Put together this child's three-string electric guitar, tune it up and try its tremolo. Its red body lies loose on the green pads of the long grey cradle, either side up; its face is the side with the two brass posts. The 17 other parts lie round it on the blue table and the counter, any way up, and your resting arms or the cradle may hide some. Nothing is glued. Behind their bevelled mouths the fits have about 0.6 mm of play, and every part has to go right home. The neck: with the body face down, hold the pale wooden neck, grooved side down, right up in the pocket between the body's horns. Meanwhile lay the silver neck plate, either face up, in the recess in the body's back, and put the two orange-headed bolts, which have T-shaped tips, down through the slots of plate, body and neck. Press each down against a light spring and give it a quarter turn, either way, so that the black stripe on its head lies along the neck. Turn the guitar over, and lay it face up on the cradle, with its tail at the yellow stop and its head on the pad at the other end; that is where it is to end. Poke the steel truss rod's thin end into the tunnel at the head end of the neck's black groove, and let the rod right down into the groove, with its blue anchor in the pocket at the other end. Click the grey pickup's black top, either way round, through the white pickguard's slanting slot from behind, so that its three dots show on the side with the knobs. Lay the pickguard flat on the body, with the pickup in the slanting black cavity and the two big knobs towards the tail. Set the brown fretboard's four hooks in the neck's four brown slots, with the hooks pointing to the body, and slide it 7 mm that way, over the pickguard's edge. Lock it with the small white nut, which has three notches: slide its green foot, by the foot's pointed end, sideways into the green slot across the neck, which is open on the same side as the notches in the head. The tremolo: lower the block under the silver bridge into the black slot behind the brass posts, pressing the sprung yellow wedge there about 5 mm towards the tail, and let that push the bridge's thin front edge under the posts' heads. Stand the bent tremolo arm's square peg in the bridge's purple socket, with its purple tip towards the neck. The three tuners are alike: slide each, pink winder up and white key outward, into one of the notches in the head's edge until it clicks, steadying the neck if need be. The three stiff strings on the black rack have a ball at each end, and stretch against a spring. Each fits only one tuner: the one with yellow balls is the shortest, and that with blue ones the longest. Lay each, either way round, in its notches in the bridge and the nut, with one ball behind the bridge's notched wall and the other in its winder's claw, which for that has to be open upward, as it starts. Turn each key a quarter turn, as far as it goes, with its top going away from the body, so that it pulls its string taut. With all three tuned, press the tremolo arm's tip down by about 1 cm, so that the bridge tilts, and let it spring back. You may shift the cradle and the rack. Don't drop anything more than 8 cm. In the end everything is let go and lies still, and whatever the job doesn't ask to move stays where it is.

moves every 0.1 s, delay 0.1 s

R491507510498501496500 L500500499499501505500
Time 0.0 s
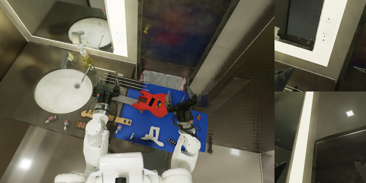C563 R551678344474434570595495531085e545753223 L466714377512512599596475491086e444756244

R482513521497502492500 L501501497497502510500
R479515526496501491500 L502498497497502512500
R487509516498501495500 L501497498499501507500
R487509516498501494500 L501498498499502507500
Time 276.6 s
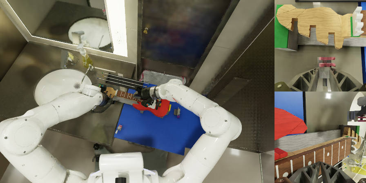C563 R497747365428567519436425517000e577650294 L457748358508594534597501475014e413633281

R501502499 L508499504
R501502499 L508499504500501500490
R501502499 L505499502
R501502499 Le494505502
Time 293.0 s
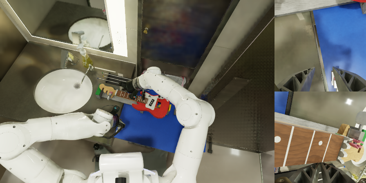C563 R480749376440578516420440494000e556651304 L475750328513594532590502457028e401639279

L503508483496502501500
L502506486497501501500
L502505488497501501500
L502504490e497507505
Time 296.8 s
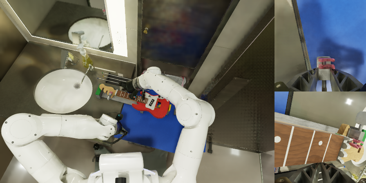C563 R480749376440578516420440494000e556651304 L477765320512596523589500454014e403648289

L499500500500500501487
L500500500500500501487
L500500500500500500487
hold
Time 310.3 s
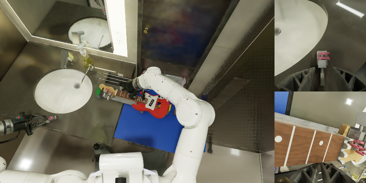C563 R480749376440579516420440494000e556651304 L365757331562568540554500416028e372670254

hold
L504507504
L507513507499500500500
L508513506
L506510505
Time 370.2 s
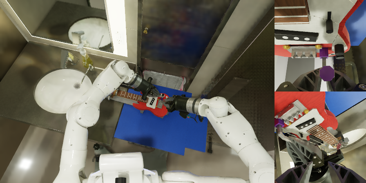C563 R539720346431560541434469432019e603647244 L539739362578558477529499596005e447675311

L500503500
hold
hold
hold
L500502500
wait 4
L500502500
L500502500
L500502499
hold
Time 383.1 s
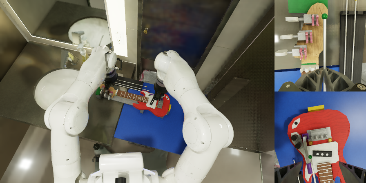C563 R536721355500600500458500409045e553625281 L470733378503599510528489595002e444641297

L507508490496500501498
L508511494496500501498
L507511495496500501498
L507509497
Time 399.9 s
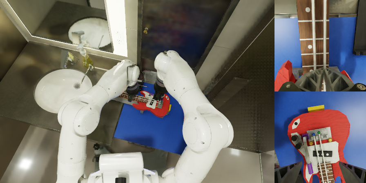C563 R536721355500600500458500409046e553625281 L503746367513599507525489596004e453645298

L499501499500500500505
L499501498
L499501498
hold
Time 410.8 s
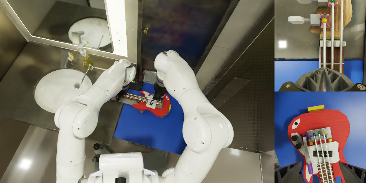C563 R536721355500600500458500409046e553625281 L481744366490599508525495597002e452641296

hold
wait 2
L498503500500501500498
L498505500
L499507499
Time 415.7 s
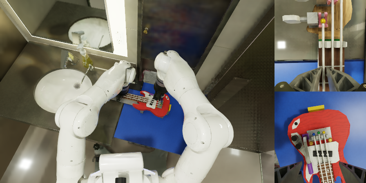C563 R536721355500600500458500409046e553625281 L481746366490599509526494596010e452641296

R514527500500494500472 L500484498
R514527498499495500484 L501482501
R513527499499495500486 L488488498499500497495
R514528501500494500487 L477493495498500496495
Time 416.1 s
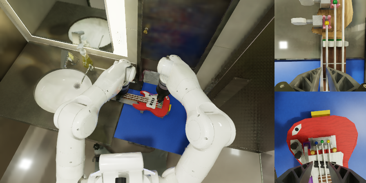C563 R540729355500600500464500407015e556627283 L480743364491599507526496596009e451640295

R514527498499495500495 L473495495498499496500
R511521498500496500496 L479498496498500497496
R508517500500497500500 L482499498498500497500
R507514499 L486499499
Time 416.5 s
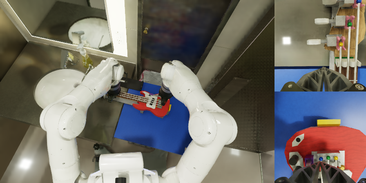C563 R545738355500600500471500404000e559630286 L471742362496600503526498597000e443637293

R506511500500498500500 L488498500500499499500
R505509500 L491498500500499499500
R504507499500498500500 L492498501500500499500
R503506499 L493498501500500499500
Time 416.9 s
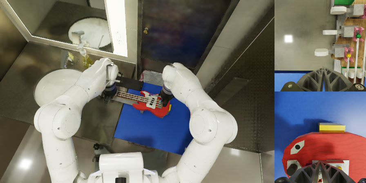C563 R547742356500600501473501404000e561632287 L466742360498600501525500597000e439636293

R503506500 L494497501
R503507500499499500500 L494497502500500499500
R504507500 L493498502
R503504500 L495498502
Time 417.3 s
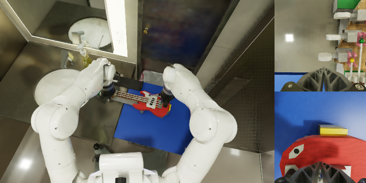C563 R548745355500600500475500403000e561632288 L464742360499600500525501597000e437636293

R502501500 L498498502
L500497503
L500497503
L500497503
L500498503
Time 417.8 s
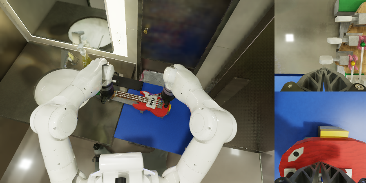C563 R548745355500600500475500403000e561633288 L463742360499600500525501597000e436636293

L500499502
hold
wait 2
R500503500
R501506500
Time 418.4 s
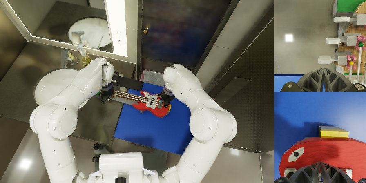C563 R548745355500600500475500403000e561633288 L463742360499600500525500597000e436636293

R501507499
R501506498
R500506499
R500507499
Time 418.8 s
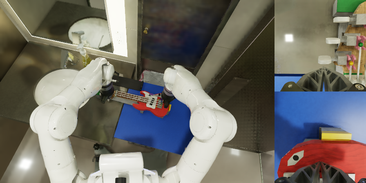C563 R549747356500600500475500403000e562634289 L463742360499600500525500597000e436636293

R500505499
R500503499
R500503499
R499503499
R499503499
R500503499
R500503499
R500502499
R499503499
R499503499
R500503499
R500503499
R500503499
R500503499
R499502499 L501504500
R499503499 L503508500
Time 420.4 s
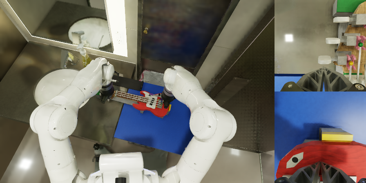C563 R549748356500600500475500403000e562634289 L463742360499600500525500597000e437636293

R500503499 L502510499
R500503499 L500509499
R500503499 L497506499
R500503499 L494504500
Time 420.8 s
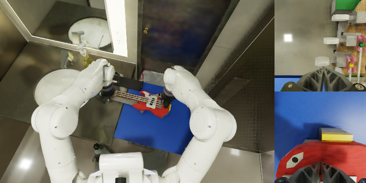C563 R549748356500600500475500403000e562634289 L464745361500600501525499597000e437637294

R499503499 L494502500
R499503499 L495501500
R500503499 L496501500
R500503499 L495501500
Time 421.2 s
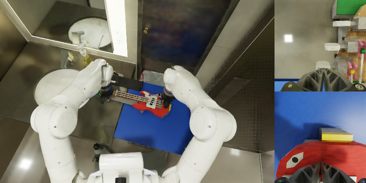C563 R549748356500600500475500403000e562634289 L462745361499600500525500597000e436637294

R500503499 L496501500
R500502499 L495501501
R500503499 L495501501
R499503499 L495501500
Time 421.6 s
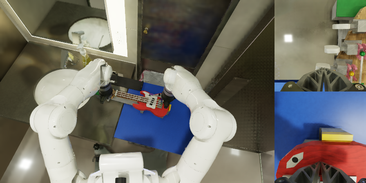C563 R549748356500600500475500403000e562634289 L461745361500600500525500597000e435637294

R499503499 L494501500
R500503499 L494501500
R500503499 L494501500
R500503499 L495501500
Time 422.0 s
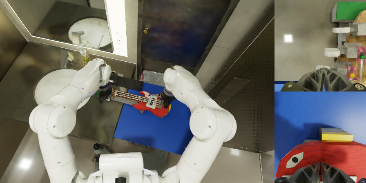C563 R549748356500600500475500403000e562634289 L460745362500600500525500597000e435638294

R500503499 L495501500
R500503499 L494502501
R500503499 L494502501
R500503499 L494503500
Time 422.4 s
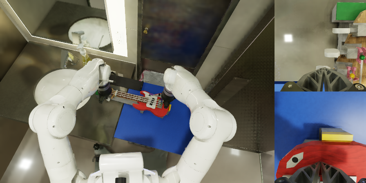C563 R549748356500600500475500403000e562634289 L460745362500600500525500597000e434638294

R500503499 L494503500
R500502499 L494504501
R500503499 L494505501
R500503499 L494505500
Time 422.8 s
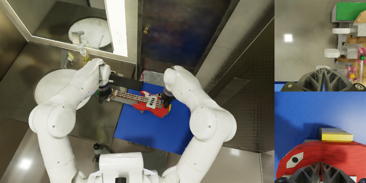C563 R549748356500600500475500403000e562634289 L460745362501600500525500597000e434638294

R500503499 L494506500
R500503499 L494506500
R500503499 L495507500
R500503499 L495507500
R500503499 L495508500
R500503499 L495509500
R500503499 L495508499
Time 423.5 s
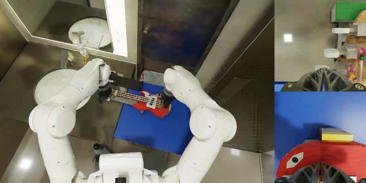C563 R549748356500600500475500403000e562634289 L460746362501600500526499597000e434638294

R500503499 L495508499
R500503499 L495508499
R500503499 L494507499
R500503499 L494507499
R500503499 L494507499
R500503499 L494507499
R500503499 L494507499
R500503499 L494507499
R500503499 L494507499
R500503499 L494507499
R500503499 L494507499
R500503499 L494507499
R500503499 L494505499
R500503499 L493502498
R500503499 L492501499
R500503499 L491499499
R500503499 L490499499
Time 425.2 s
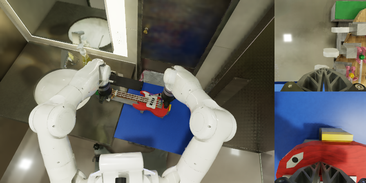C563 R549748356500600500475500403000e562634289 L460746362501600501526499597000e434638294

R500503499 L490500500
R500503499 L490502500
R500503499 L490502501
R500503499 L490502501
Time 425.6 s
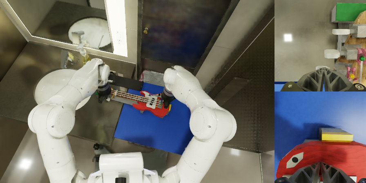C563 R549748356500600500475500403000e562634289 L459745362501600500526499597000e434638294

R500503499 L491502500
R500503499 L491502500
R500503499 L491502500
R500503499 L491502500
R500503499 L491502500
R500503499 L491502500
R500503499 L491502500
R500503499 L491502500
R500503499 L491502500
R500503499 L491502500
R500503499 L491502500
R500503499 L491502500
R500503499 L491503500
R500503499 L490504501
R500503499 L490505501
R500503499 L490506500
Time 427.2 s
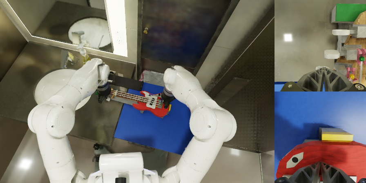C563 R549748356500600500475500403000e562634289 L459745362501600500526499597000e434638294

R500503499 L494505499
R500503499 L500503498
R500503499 L501503498
R500503499 L501502498
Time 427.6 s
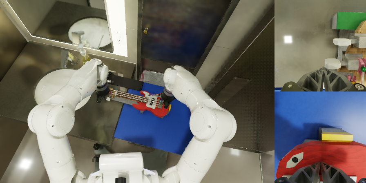C563 R549748356500600500475500403000e562634289 L456747362499600501525499597000e433638294

R500503499 L500502498
R500503499 L500501498
R500503499 L500501498
R500503499
R500503499
R500503499
R500503499
R500503499
R500503499
R500503499
R500503499
R500503499 L500497502
R500503499 L501494504
R500503499 L502494509
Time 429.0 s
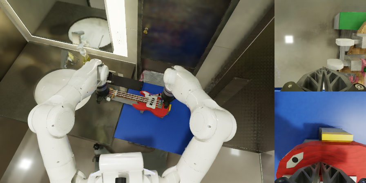C563 R549748356500600500475500403000e562634289 L456747362499600500525500597000e434638294

R500503499 L504497512
R500503499 L500499509
R500503499 L496499505
R500503499 L493499503
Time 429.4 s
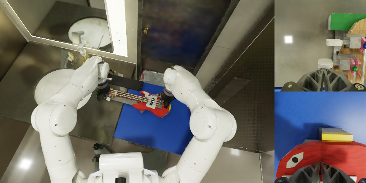C563 R549748356500600500475500403000e562634289 L456746365499600500525500597000e434640296

R500503499 L492499503
R500503499 L493499503
R500503499 L494500503
R500503499 L493500504
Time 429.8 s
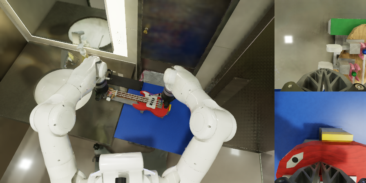C563 R549748356500600500475500403000e562634289 L454746365500600500525500597000e433640296

R500503499 L492500504
R500503499 L491500504
R500503499 L491500504
R500503499 L492501503
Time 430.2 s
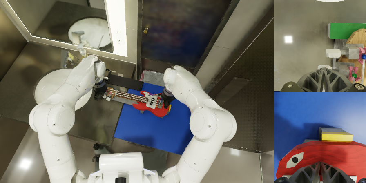C563 R549748356500600500475500403000e562634289 L453746366500600500525500597000e433641296

R500503499 L493501502
R500503499 L494502502
R500503499 L496503502
R500503499 L497503502
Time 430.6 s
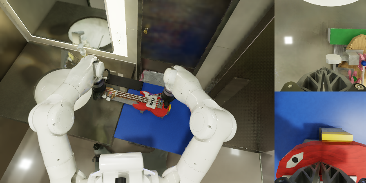C563 R549748356500600500475500403000e562634289 L451746366499600500525500597000e432641296

R500503499 L498503501
R500503499 L499503501
R500503499 L499503501
R500503499 L499503501
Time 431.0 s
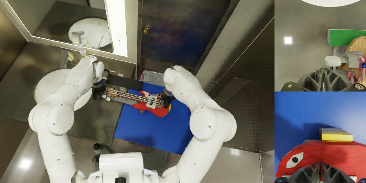C563 R549748356500600500475500403000e562634289 L451747367500600500525500597000e432641297

R500503499 L499503500
R500503499 L499502500
R500502499 L499502501
R500503499 L499502501
R500503499 L499502501
R500503499 L499502500
R500503499 L499502500
R500502499 L499502501
R500502499 L499502501
R500503499 L499502500
R500503499 L499502500
R500503499 L499502501
R500503499 L498499502
R500503499 L497495504
R500502499 L498495508
R500503499 L501497512
R500503499 L499499509
R500503499 L495499505
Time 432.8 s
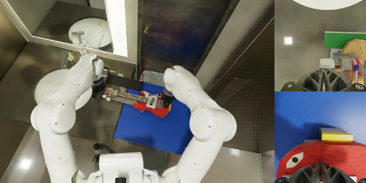C563 R549748356500600500475500403000e562634289 L450746369499600500525500597000e432643298

R500503499 L493499503
R500503499 L492500503
R500503499 L493499503
R500503499 L493499503
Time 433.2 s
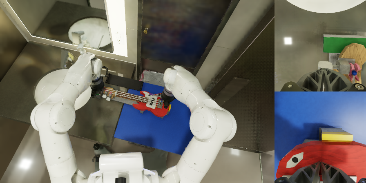C563 R549748356500600500475500403000e562634289 L448746370500600500525500597000e432643298

R500503499 L492499503
R500503499 L492500503
R500503499 L491500504
R500503499 L491500503
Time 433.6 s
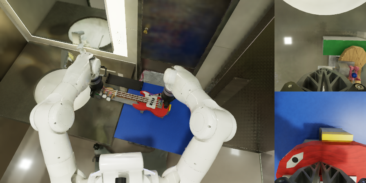C563 R549748356500600500475500403000e562634289 L447746371500600500525500597000e431644298

R500503499 L491501503
R500502499 L490502503
R500503499 L490502503
R500503499 L489503503
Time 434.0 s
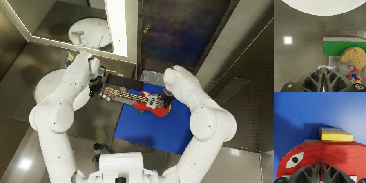C563 R549748356500600500475500403000e562634289 L447746371501600500526500597000e431644298

R500502499 L490504503
R500503499 L490505503
R500503499 L490506503
R500503499 L490507503
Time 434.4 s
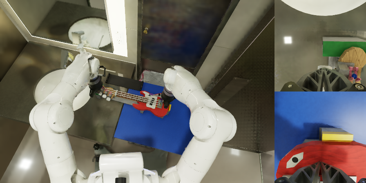C563 R549748356500600500475500403000e562634289 L447746371501600500526500597000e430644298

R500503499 L490506503
R500502499 L490506503
R500502499 L490506503
R500503499 L490506503
